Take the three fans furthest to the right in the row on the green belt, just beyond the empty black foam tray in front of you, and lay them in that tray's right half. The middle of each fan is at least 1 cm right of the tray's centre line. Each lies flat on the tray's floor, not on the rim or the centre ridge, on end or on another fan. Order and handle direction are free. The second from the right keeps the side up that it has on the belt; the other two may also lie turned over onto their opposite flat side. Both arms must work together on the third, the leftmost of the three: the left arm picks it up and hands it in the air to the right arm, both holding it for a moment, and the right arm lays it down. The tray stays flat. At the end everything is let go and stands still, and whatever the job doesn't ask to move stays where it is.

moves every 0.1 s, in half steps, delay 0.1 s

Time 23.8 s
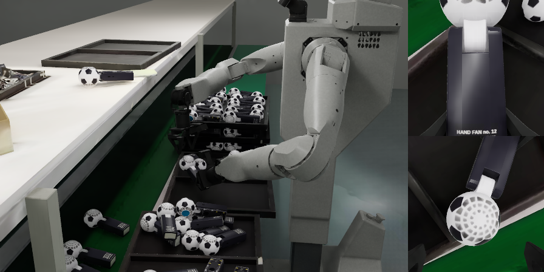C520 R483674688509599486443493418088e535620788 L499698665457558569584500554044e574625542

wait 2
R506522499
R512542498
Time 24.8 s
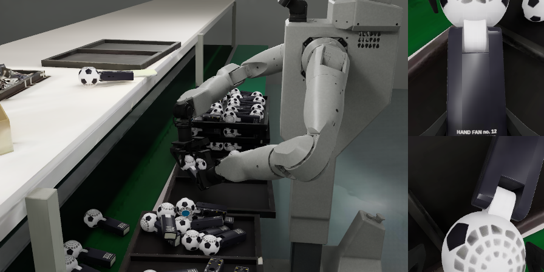C520 R485689688508599486443494418081e537626787 L499698665457558569584500554044e574625542

R501496496500500500460
R504498499502500498460 L497500496
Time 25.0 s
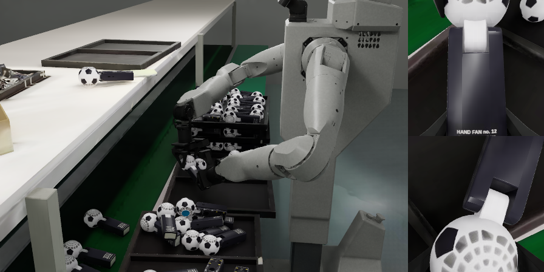C520 R485690687508599485443492418065e537625787 L499698666457558569585499553044e574625542

R504498499502500498460
R504498499502500498460
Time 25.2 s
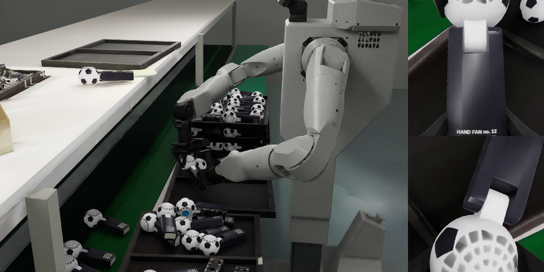C520 R485690687508599485443492418065e537625787 L499698666457558569585499553044e574625542

R504500499
R504500499
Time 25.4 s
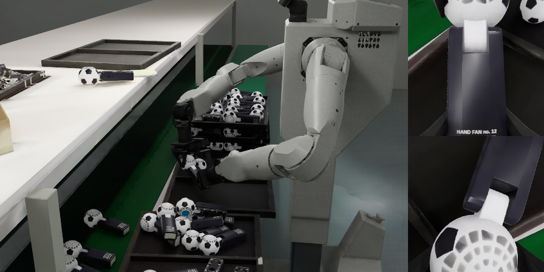C520 R485689687508599486443493418065e537625786 L499698666457558569585499553044e574625542

R504500499
R504500499
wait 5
L498500500500500500531
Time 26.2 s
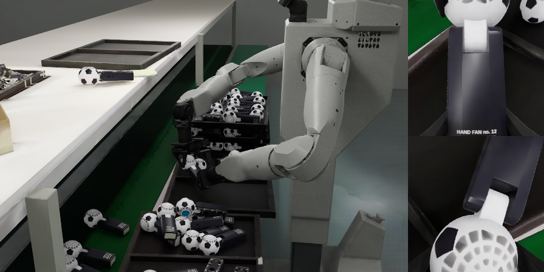C520 R485689687508599486443493418065e537625786 L499698666457558569585499553044e575625542

L500500500500500500531
L500500502500500500527
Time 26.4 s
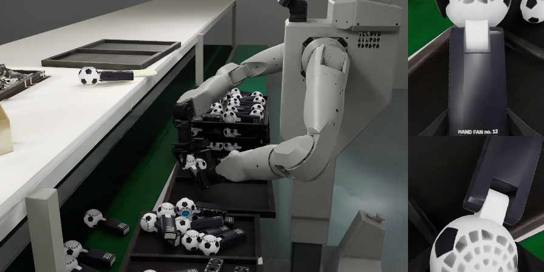C520 R486690687510599487443495418065e537625786 L498698666456558569584500554057e575625542

R493500495497498505490 L507502503501502496508
R492498497 L507502503
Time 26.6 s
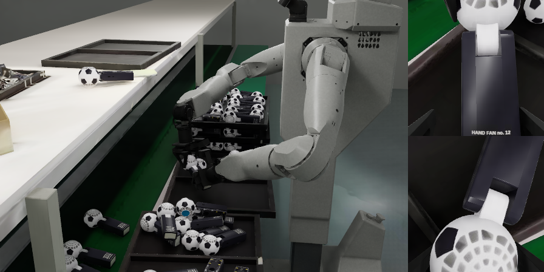C520 R486690688511599487443495418065e537625786 L498697665455558568584501554073e574625542

R494498499 L505500503
R496498501
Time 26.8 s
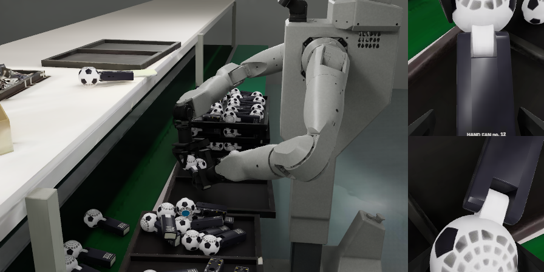C520 R486690687510599487443495418065e537625786 L498697666456558569584500554074e574625542

L514486484504500501500
L524472468507500503500
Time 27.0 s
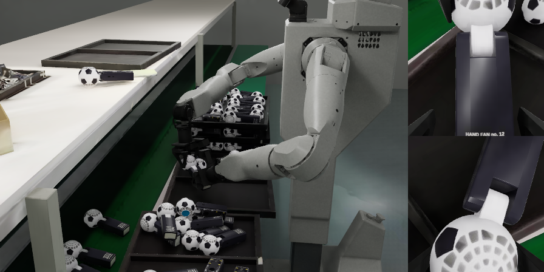C520 R485690687510599486443494418065e537625786 L498697666456557569584500554074e575624541

R518502526496492499490 L534462443505500505500
R536504553493484495490 L544460429505500503500
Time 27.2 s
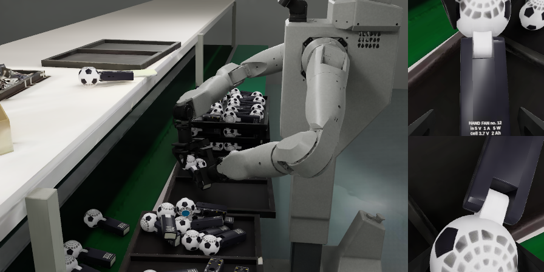C520 R486689687509599486445493417065e537625787 L500693662455554571584501554074e577619538

R554508593492478489490 L543470433505500503500
R563514614492476485490 L536482442505500503500
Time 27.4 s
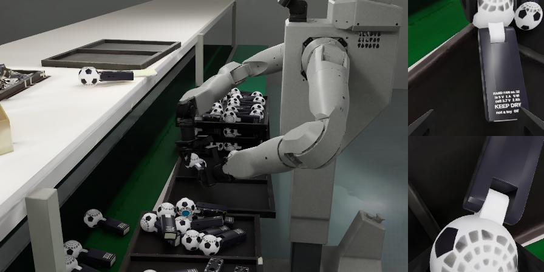C520 R490689692512598483452491413065e541625793 L504689656454552572584501554074e580611534

R568514621492474485490 L522494469
R572514619492474485490 L513502490
